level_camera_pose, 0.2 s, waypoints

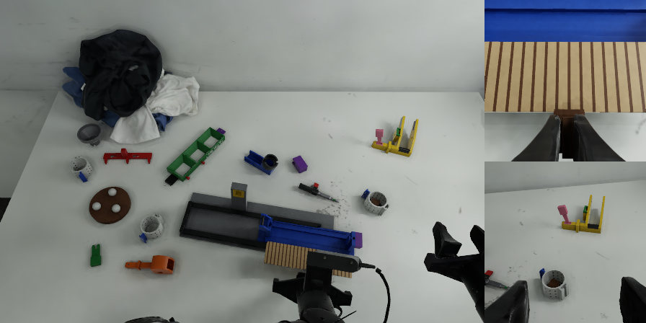R 349 512 218, 11 41 91, 99 -1 -12, 50. L 136 708 206, 10 78 62, 99 0 -17, 8. Camera 774, 0 82 57, 100 0 0
R587628304511541591599499488050 L534677302510578562599500483008

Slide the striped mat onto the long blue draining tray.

R587628304511541590599500488051 L535682303510578562598502482000
